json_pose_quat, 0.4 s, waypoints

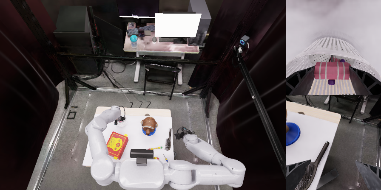R 368 -308 202, 57 13 -81, 26 -97 3, 78. L 515 244 96, 14 -2 -99, 11 99 -1, 52. Camera -105 -16 1518, 54 3 -84, 4 -100 -1
{"right": {"position": [0.368, -0.308, 0.202], "rotation": [0.027, -0.943, -0.129, -0.307], "gripper": 0.078}, "left": {"position": [0.515, 0.244, 0.096], "rotation": [0.073, 0.055, 0.996, -0.008], "gripper": 0.052}}

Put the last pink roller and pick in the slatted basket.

{"left": {"position": [0.515, 0.244, 0.083], "rotation": [0.085, 0.055, 0.995, -0.004], "gripper": 0.011}}
